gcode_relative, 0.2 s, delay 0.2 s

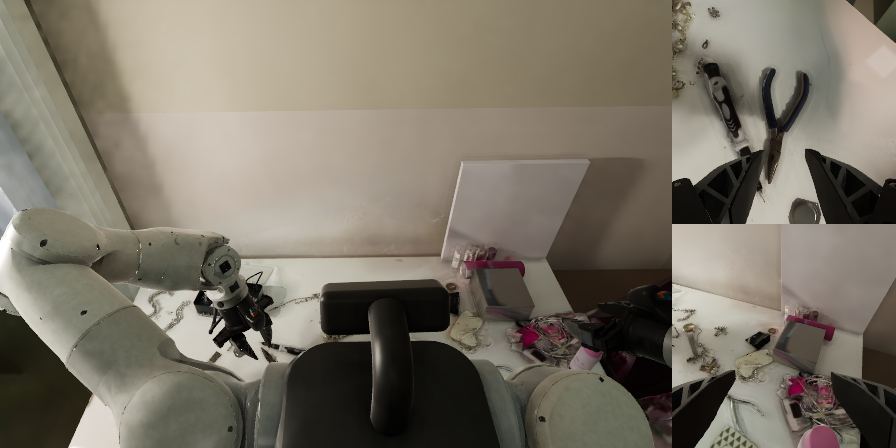R 252 -405 245, 76 30 -58, 38 -93 1, 80. L 318 223 53, -21 -27 -94, -74 67 -3, 34. Camera -191 43 876, 75 1 -67, -1 -100 -1

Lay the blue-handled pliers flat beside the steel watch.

T2 G91 G1 X0.9 Y-2.2 Z-1.1 A0.9 B0.4 C-1.7 S33.6
